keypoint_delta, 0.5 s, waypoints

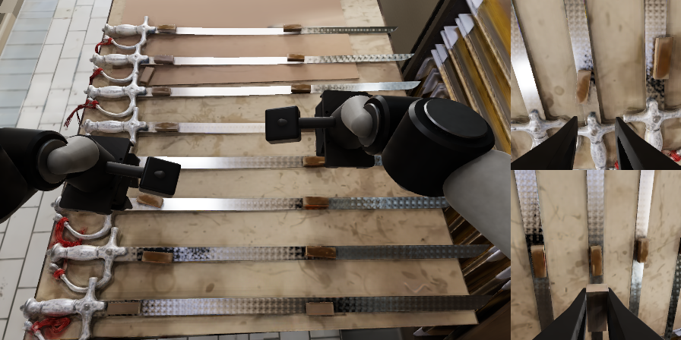R 109 431 262, -15 95 28, -1 -29 96, 16. L -192 455 187, 10 99 5, -13 7 -99, 31. Camera 552, 0 89 45, 100 0 0

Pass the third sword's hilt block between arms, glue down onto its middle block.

R487527517533500507531503496 L505528515473500490477503499
